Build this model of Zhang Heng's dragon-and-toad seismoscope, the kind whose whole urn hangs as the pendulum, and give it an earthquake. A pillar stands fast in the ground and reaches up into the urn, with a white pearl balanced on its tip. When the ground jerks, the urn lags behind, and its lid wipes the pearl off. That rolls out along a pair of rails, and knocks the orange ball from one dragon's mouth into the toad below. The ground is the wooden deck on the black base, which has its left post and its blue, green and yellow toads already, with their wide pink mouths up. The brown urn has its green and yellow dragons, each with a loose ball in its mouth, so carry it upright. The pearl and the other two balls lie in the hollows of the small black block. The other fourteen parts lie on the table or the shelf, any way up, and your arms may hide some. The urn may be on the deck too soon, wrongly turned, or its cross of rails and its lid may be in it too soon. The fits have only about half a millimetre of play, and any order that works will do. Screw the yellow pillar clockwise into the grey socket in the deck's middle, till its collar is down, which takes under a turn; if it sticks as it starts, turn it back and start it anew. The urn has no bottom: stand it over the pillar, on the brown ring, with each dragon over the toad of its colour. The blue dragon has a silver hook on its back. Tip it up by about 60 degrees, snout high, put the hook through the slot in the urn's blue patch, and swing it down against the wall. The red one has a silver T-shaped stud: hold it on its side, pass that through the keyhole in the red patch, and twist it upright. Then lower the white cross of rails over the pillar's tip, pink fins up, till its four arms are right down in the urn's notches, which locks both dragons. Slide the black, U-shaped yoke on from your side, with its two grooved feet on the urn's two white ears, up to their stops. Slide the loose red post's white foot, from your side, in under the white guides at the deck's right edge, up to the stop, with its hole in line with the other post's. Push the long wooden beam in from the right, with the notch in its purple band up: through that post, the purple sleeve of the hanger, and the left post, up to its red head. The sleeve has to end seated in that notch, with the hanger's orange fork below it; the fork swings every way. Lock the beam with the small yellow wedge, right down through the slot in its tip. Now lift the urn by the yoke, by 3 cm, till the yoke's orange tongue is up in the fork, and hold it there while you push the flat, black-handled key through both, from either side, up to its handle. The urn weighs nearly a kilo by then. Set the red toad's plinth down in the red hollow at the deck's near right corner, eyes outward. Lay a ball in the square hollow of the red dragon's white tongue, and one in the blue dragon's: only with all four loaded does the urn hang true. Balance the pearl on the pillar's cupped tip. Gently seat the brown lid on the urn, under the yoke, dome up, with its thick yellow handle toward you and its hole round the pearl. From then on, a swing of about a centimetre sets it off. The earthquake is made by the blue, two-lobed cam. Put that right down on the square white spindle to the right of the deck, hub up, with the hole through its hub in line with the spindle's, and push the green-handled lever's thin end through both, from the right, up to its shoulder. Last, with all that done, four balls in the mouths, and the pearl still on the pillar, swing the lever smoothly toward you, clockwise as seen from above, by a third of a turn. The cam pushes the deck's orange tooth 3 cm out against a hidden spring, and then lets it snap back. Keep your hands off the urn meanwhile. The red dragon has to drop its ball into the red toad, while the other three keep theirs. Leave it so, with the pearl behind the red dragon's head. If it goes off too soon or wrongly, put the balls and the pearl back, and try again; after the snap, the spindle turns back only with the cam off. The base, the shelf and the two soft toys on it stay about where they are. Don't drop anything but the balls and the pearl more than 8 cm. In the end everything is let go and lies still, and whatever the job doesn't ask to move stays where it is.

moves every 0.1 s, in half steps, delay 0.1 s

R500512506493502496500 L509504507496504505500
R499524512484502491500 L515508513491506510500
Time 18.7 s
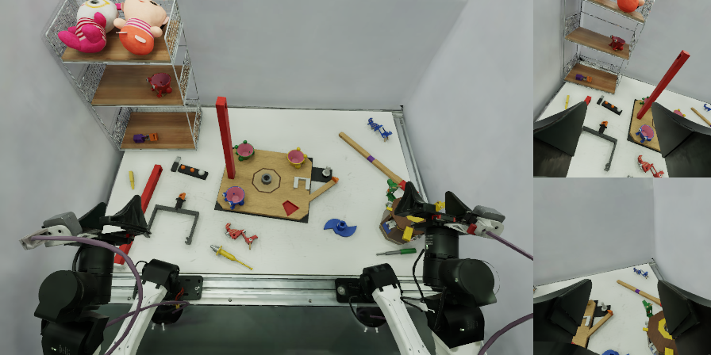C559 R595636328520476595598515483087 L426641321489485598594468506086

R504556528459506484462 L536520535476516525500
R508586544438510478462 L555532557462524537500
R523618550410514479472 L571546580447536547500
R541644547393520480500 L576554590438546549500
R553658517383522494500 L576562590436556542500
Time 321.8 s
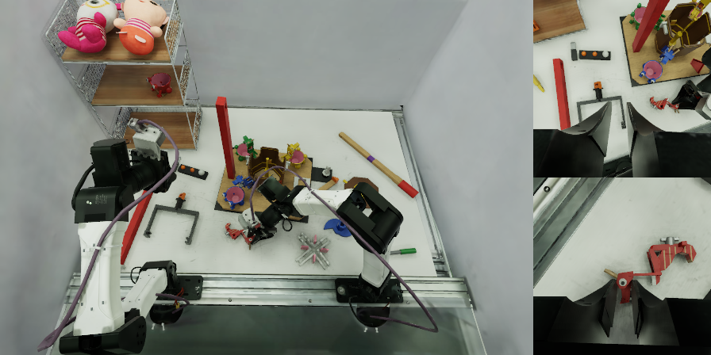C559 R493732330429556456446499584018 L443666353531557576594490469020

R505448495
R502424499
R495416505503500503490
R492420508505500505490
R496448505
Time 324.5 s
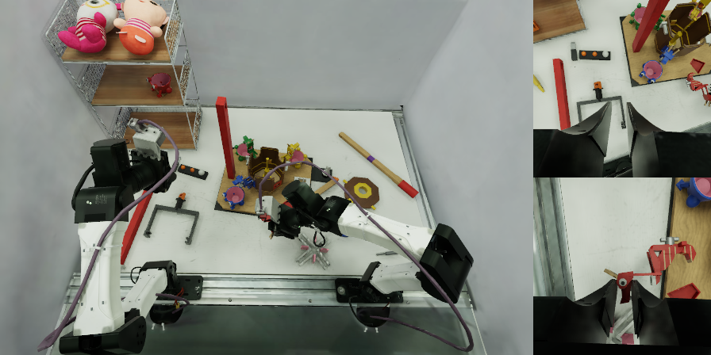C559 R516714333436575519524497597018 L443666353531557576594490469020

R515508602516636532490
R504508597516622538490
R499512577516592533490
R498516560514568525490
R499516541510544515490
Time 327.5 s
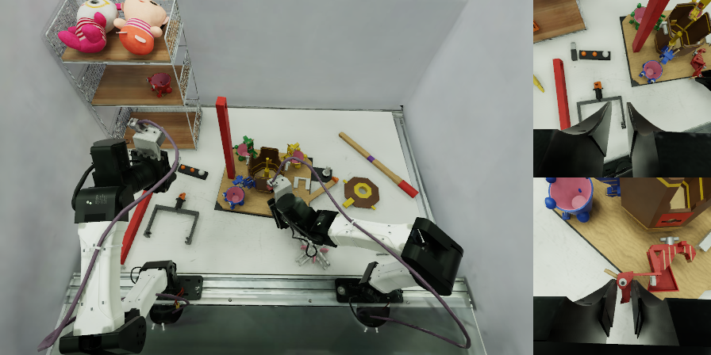C559 R515719352457562566583499555018 L443666353531557576594490469020

R485482515
R486484513
R486484513
R489486511
R492490506
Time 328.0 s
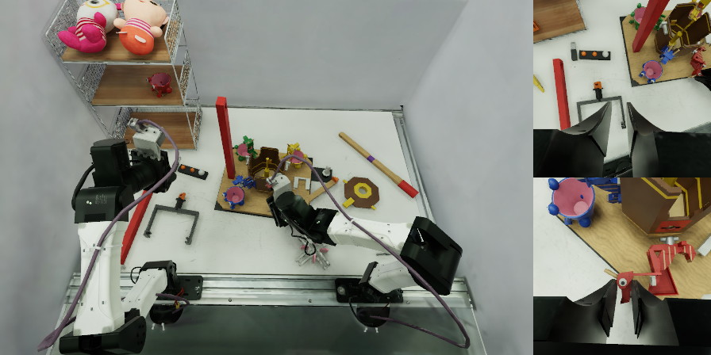C559 R513717353455560566583500556018 L443666353531557576594490469020

R497496503
hold
hold
hold
hold
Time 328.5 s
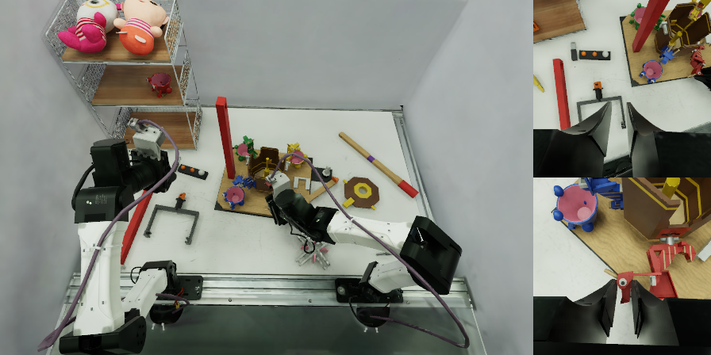C559 R513717353455560566582500557018 L443666353531557576594490469020

hold
hold
R501500502
R503500503500502500490
R503500503
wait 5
R502502501
hold
R499502502
hold
hold
hold
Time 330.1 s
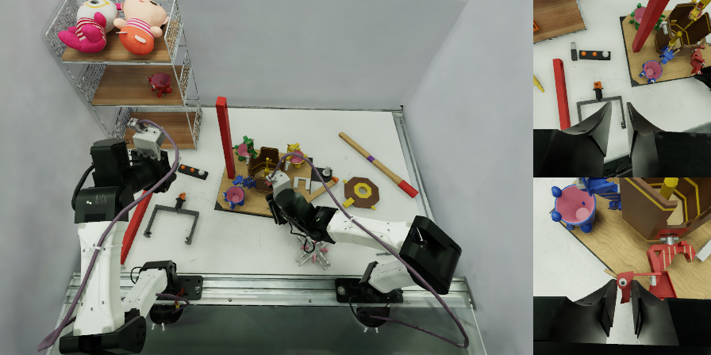C559 R513717354455560566583500556018 L443666353531557576594490469020

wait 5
R499498502
R497498503
R496500505
R496500505
R496502505
R496500505
R497498503
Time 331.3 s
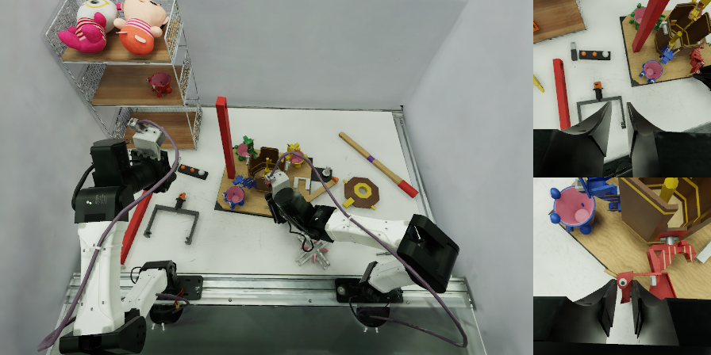C559 R512717355456561566583500556018 L443666353531557576594490469020

R497498503
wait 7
R498498499
R496498499
R494496498
R494496498
R494494498
R494494500
R498496499
hold
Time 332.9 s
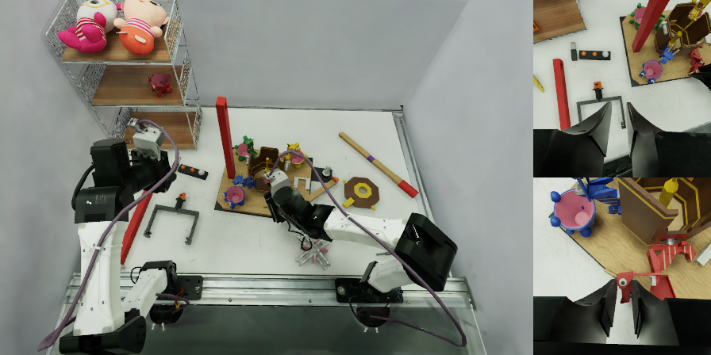C559 R512717356456560566583500555018 L443666353531557576594490469020

R501498498
hold
R501500498
hold
hold
R503500497
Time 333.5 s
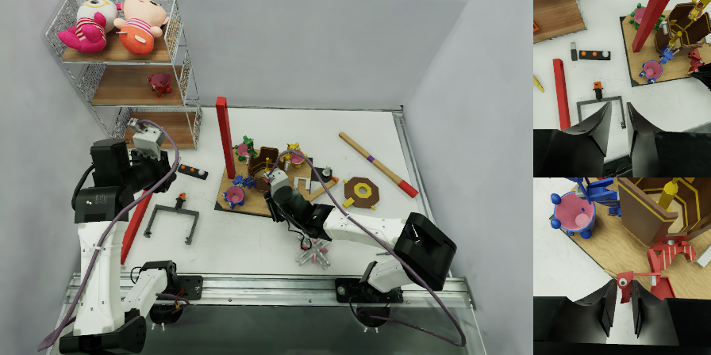C559 R511717356455560567583501555018 L443666353531557576594490469020

R504500495
R504500495
R504500495
R503500497
R503500497
R503500497
R503500497
R503500497
R503500497
R503500497
R503500497
hold
R500500500
hold
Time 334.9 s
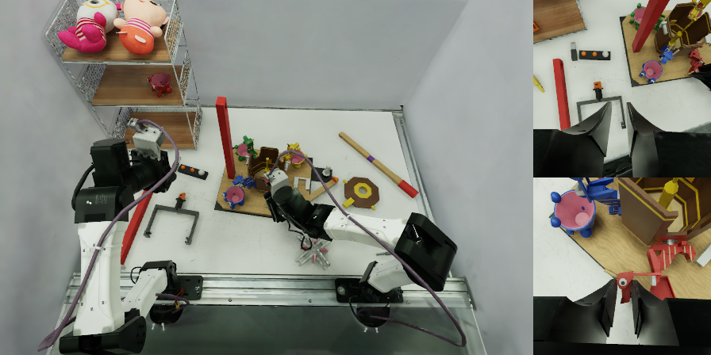C559 R512717356455560566583500556018 L443666354531557576594490469020

R497500503
R496500505
R494500507
R493500509
R493500509
R493500510
R493500510
R493500510
R493500510
R493500509
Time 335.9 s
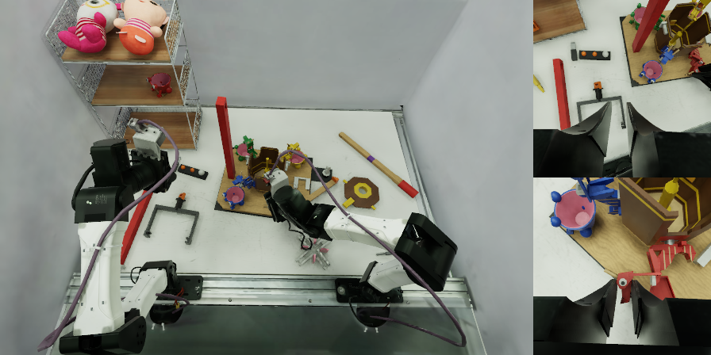C559 R512717356455560566583500556018 L443666354531557576594490469020

R493498509
R493500509
R495500505
R497500503
hold
hold
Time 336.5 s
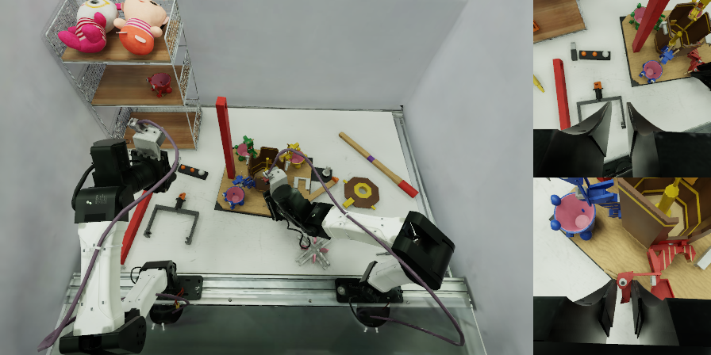C559 R511717357455560566583501556018 L443666354531557576594490469020

R498498499
R498498499497500503490
R496496499494500507490
R496494499490498512490
R497490497484498518490
R497486495481498524490
R500482494477498531490
R502478492474498532490
R503478490474498534490
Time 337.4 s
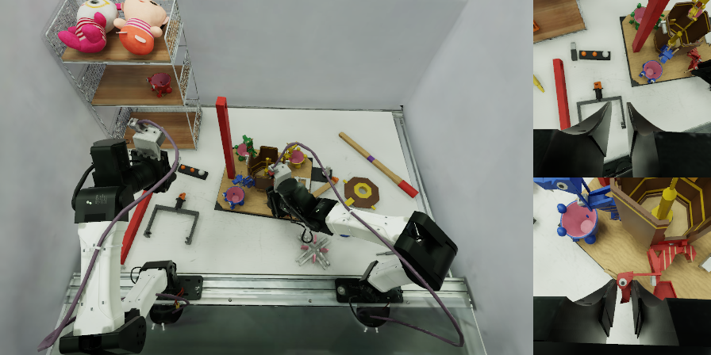C559 R511715358448560560582516555018 L443666354531557576594490469020

R503478488473496536490
R503478488473496536490
R506478487473496536490
R506478487475496537490
R506480487475496537490
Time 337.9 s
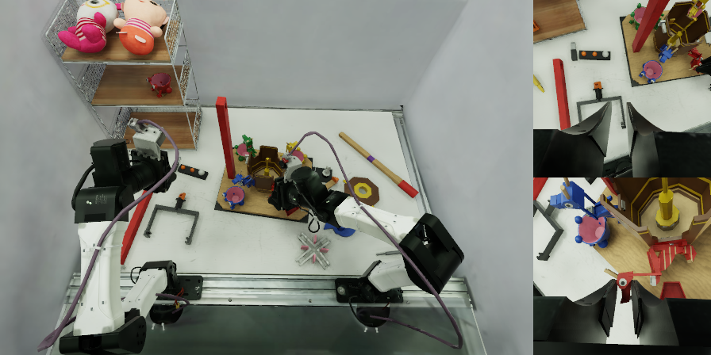C559 R512711360436558551577539551018 L443666354531557576594490469020

R507480490475496537490
R507480490475496537490
R509480490476498535490
R509482490479498531490
R508486492482498528490
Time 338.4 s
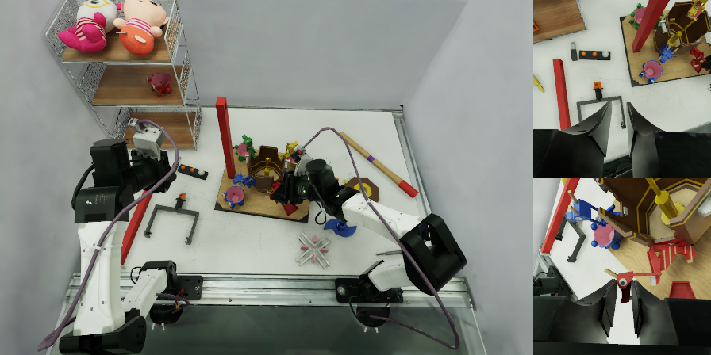C559 R514708361426551544568560543018 L443666354531557576594490469020

R508488492485498525490
R505492491486498519490
R503494490490498514490
R501498488493498510490
R501498488495498509490
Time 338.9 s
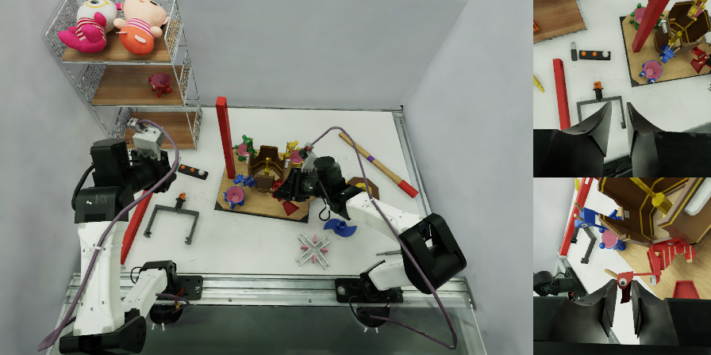C559 R516707362423547542563568539018 L443666354531557576594490469020

R501498490496498507490
R501498490496498505490
R501498490496498505490
R501500488496498505490
R501500490496498505490
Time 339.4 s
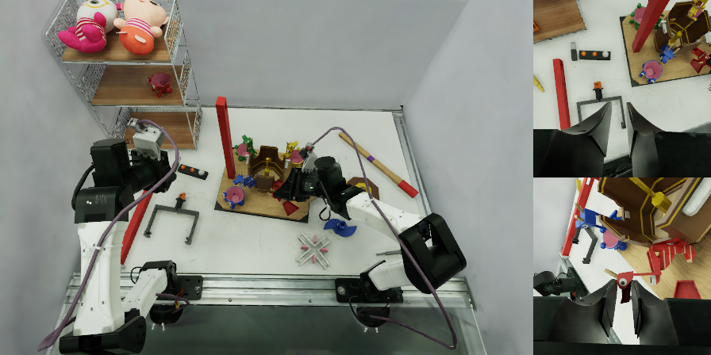C559 R516707362422547542562569538018 L443666354531557576594490469020

R499498489
R499500489
R499500489
R499500489
R499500489
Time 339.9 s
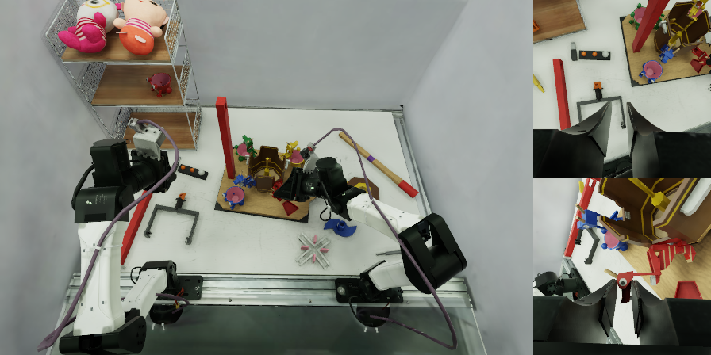C559 R516707362421545542560570538018 L443666354531557576594490469020

R498500491
R500500494
R499500496
hold
hold
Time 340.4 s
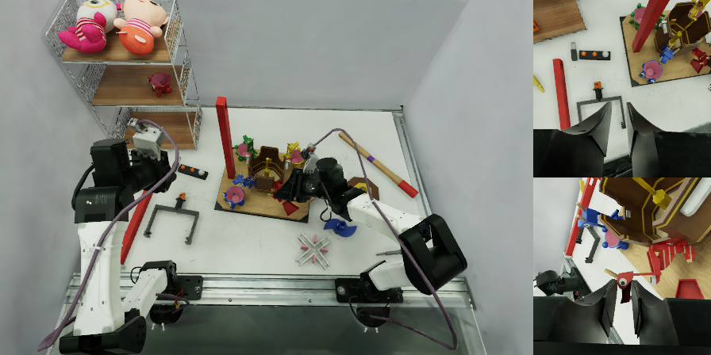C559 R516707361421545541560570538018 L443666354531557576594490469020

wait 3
R500500500499498502490
R500498500
R500494500495498509490
R500492500492496512490
R501488504488496521490
R504486509487498525490
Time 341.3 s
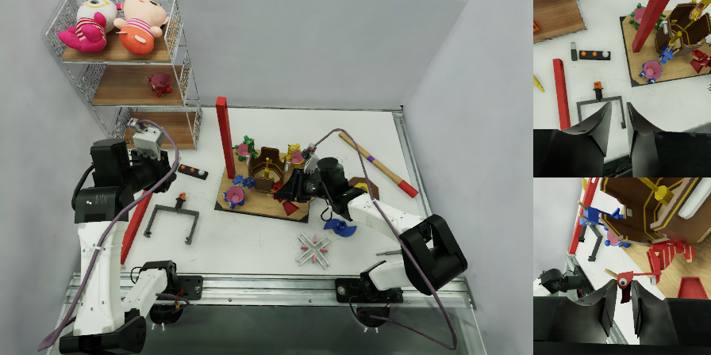C559 R516706360419544538557574535018 L443666354531557576594490469020

R504486514485498531490
R505484518484498535490
R507484519483498537490
R509484519483498537490
R509484519485498537490
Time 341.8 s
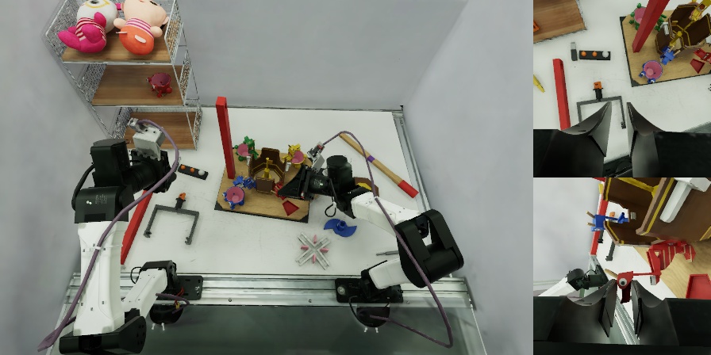C559 R519704362412534534543587523018 L443666354531557576594490469020

R509484519485498537490
R511486522485498537490
R511486522486498535490
R511486522486500535490
R513486520486500535490
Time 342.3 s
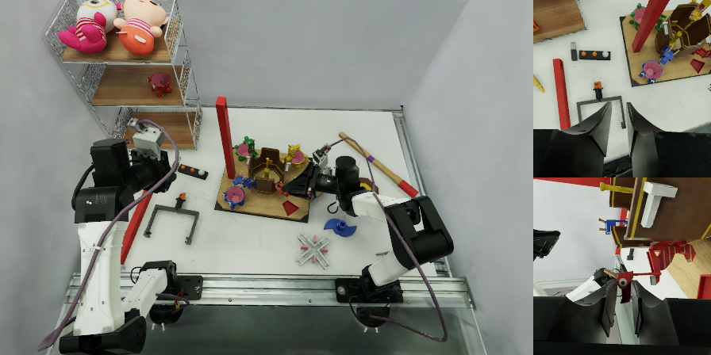C559 R522703364406520529524597509018 L443666354531557576594490469020

R515490519487502532490
R515494519487502530490
R512496516491502524490
R513500514492504521490
R509502511496504515490
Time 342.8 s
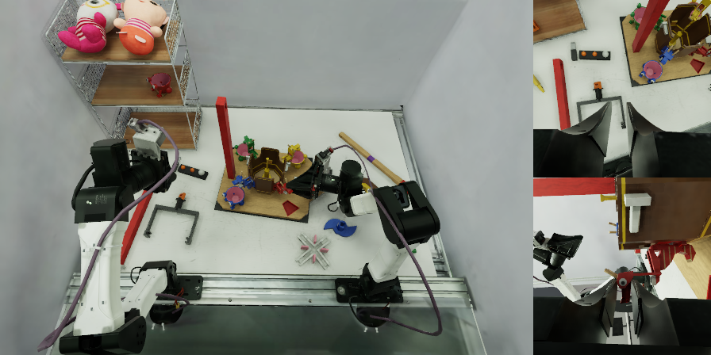C559 R524703366404508527508600497018 L443666354531557576594490469020

R507504510497506512490
R506504510500504506490
R504504509503504505490
R502504507503504503490
R502504507504504501490
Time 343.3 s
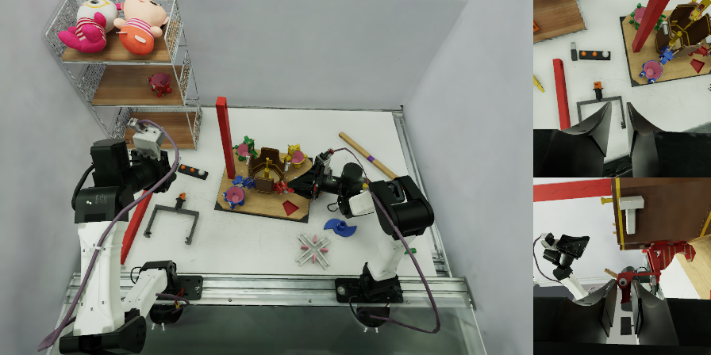C559 R525704366404505526504600494018 L443666354531557576594490469020

R502504507504506501490
R502504507504506501490
R502504507504504501490
R502504509
R502502509
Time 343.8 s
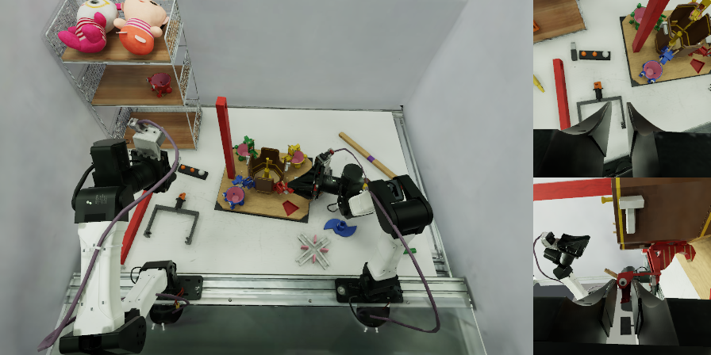C559 R525704366404504526503600496018 L443666354531557576594490469020

R502502509
R502502509
R502502507
R502502507
R502502507
R500502506
R500502506
R500502506
R500502506
R500502506
R500502506
R500502506
R501500502 L507502504499506502500
R500498500500500500490 L514504510499510504500
R500498500500500500531 L545514525496526507515
R500498500500500500531 L573520537495542511515
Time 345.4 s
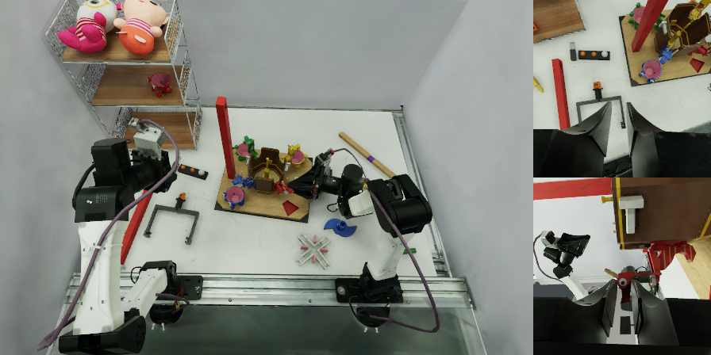C559 R525704366404504527503600496019 L445666354534558574593490465024

R500500500500500500528 L610534544494556515511
R498498491 L630542547495564519500
R497498487498492501500 L645546532498566520500
R500498485500492500500 L646544520502564521500
R509498484500492500500 L644538505507562519500
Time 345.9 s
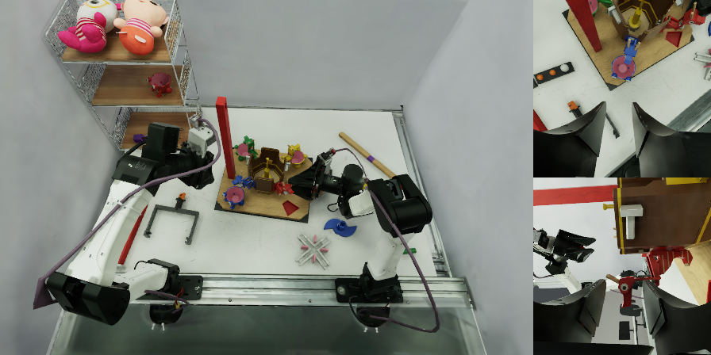C559 R525704368405504530503600497048 L472679359554571545571490430035

R518498480500492500500 L643542495507560519500
R539502478499492498500 L641552479507558519500
R555504474499494496500 L638556466509558519500
R566502485505498489500 L634558453510556517500
R569496499513502483500 L628558443510556515500
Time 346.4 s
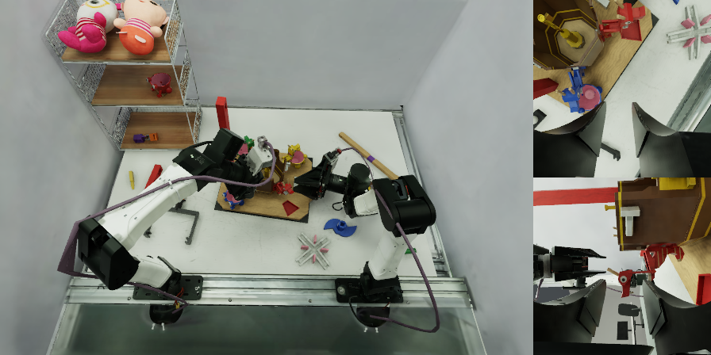C559 R533704369405505532505600499048 L501693351559579518537494407035

R568478523527510470500 L621560430511554513500
R564462545536516460500 L617562423511554513500
R564442551542524445500 L609564414511552511500
R566436548544532433500 L604566413512550510500
R574442517537534421500 L585564426512538508500
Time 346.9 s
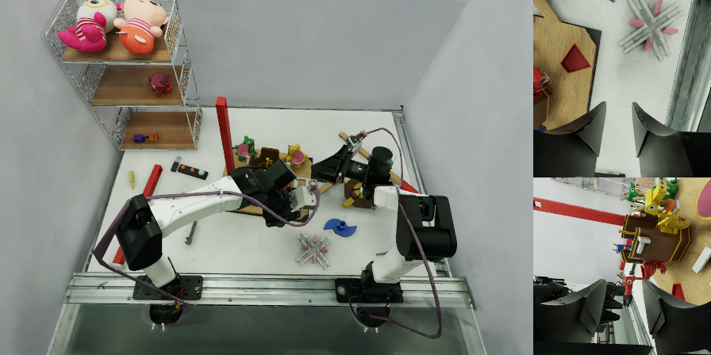C559 R547691380413514548529592526048 L524708331553585497500496400035

R582446490531536411500 L572560443511530505500
R591456449521530404500 L549544472510516503500
R596464417516526400500 L533530493508508500500
R598478382505520402500 L519510507507502498500
R595490361498516404500 L514498510507500498500
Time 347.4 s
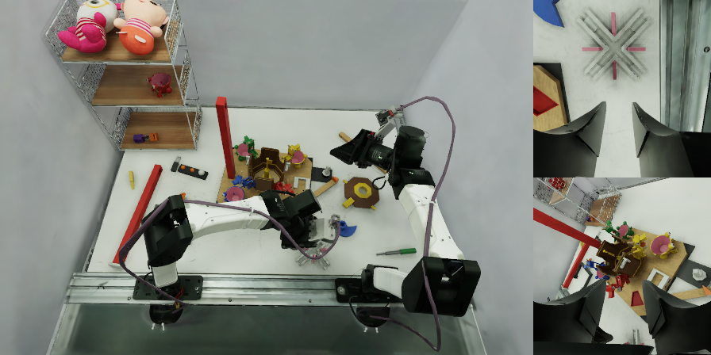C559 R562670376441535572577552538048 L533718322549587491487497401035

R584498355491514412500 L507498510507500498500
R575498361491512423500 L506498508
R556506391489508443500 L504498509
R540510418489506459500 L502500509
R522520450488504476500 L502500507
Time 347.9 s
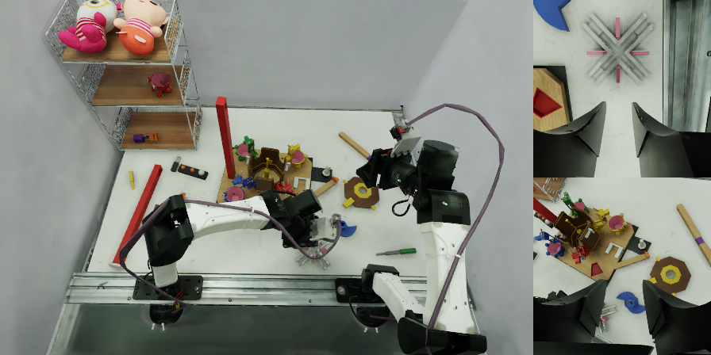C559 R575662355467550580594511532048 L533718323550586493487499401035

R511518470489502489500 L501500504
R503518482489500495500
R499514487492500500500
R494510490494498500500
R494508492494498500500
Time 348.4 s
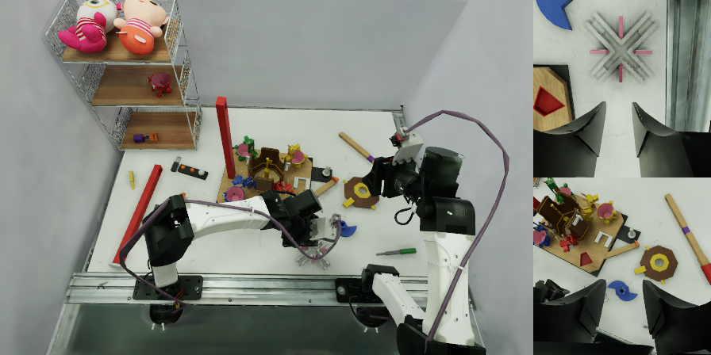C559 R577664352472554579595506530048 L533718324550586494487500401035

R494506492
R495504495
R495502496
R496500499
R496498499
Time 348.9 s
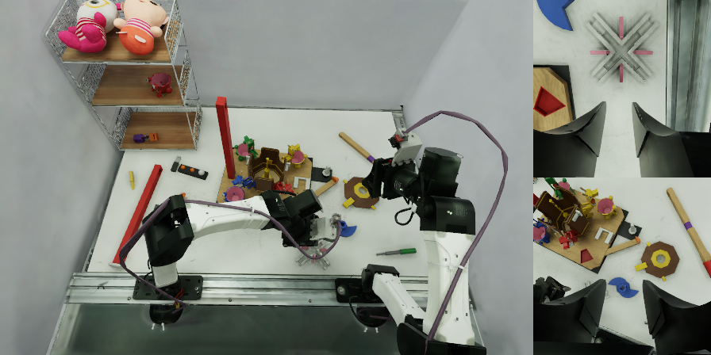C559 R577665351471557577595507530048 L533718324550586494487501401035

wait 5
L504502499
L508506500
L519518499
L526530497
L531544494
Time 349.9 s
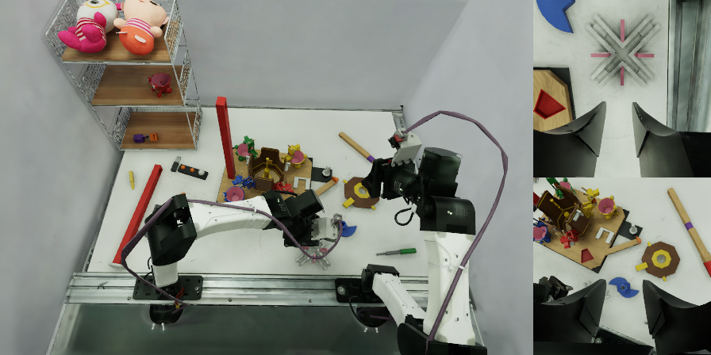C559 R577665351471556577595507530048 L535720324550587494487500401035

L533550493
L528544496
L524538496
L515526498
L507518498
